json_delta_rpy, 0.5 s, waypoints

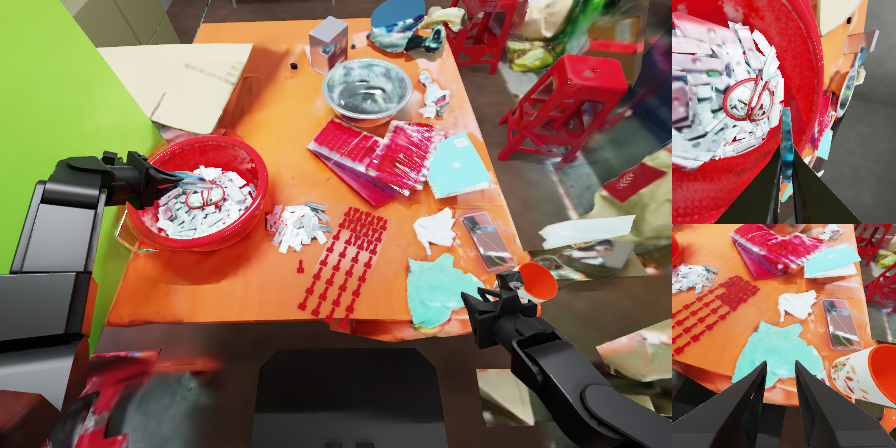R 353 -235 115, 75 16 -65, 23 -97 3, 32. L 603 390 165, 56 -46 -69, 53 -45 72, 9. Base. Camera 217 26 642, 49 1 -87, 0 -100 -1

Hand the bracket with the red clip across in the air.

{"right": {"position": {"x": -13.4, "y": -55.4, "z": -36.2}, "rotation": {"roll": 3.7, "pitch": -0.9, "yaw": -10.3}}, "left": {"position": {"x": 1.0, "y": 12.3, "z": -24.9}, "rotation": {"roll": -0.3, "pitch": 1.3, "yaw": 1.3}, "grip": 0.00}, "base": {"forward": 0.0, "left": 0.0, "turn_left": -0.1}}
